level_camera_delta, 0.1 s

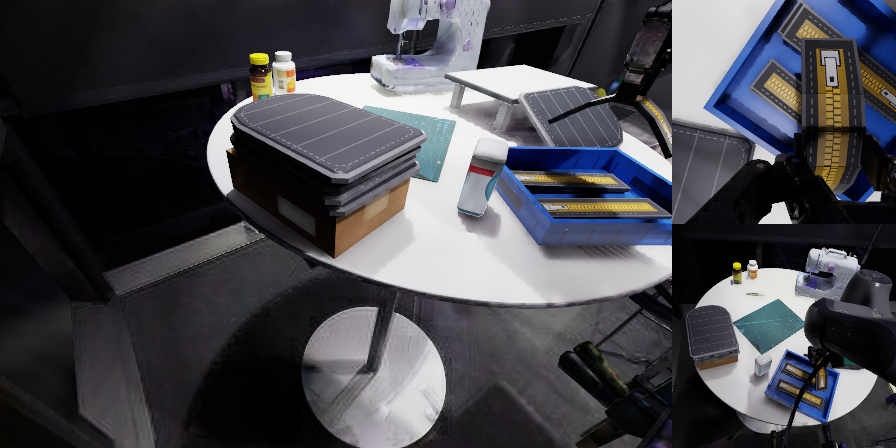R 392 120 436, -1 100 -5, -79 -4 -62, 43. Camera 273, 2 63 78, 100 -4 0

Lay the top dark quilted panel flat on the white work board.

R497510476506471499459
